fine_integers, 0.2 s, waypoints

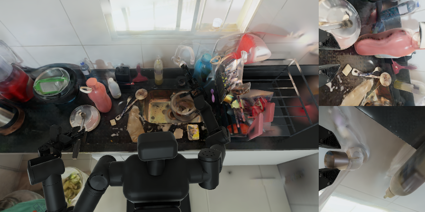R 720 -195 207, 81 44 38, -56 42 72, 38. L 263 433 203, 73 -33 -59, -39 -92 2, 30. Camera -101 -14 1185, 46 -1 -89, -2 -100 0
71985,-19489,20697,2446,12471,12038,3798,26321,43304,20340,25890,-5159,12989,3038

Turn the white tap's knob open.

71982,-19689,20497,2554,12512,12057,5562,26320,43310,20339,25891,-5159,12988,3026
